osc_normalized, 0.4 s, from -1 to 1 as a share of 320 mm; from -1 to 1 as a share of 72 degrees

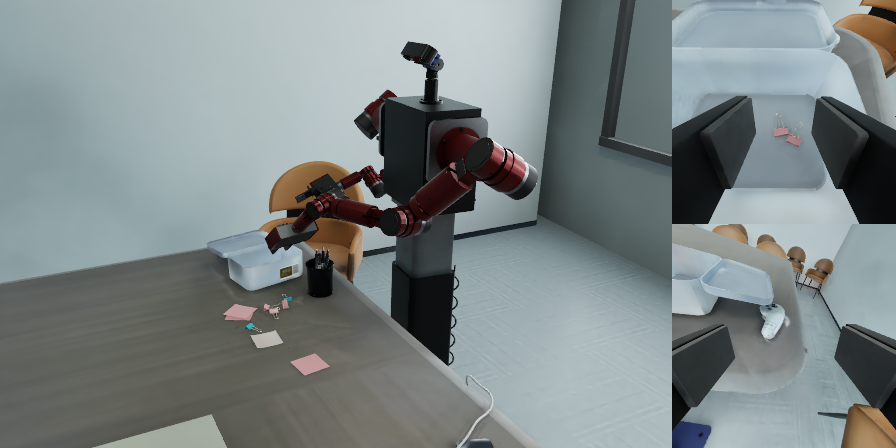R 284 -429 139, 92 0 -38, 11 -96 27, 78. L 454 -151 99, 22 -70 -67, -95 -30 0, 40. Camera 939 1740 890, -32 -88 -34, -94 34 0

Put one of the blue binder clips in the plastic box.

[0.000, 0.000, 0.000, 0.000, 0.000, 0.000, -0.99, -0.014, 0.034, 0.058, 0.000, 0.000, 0.000, -0.03]
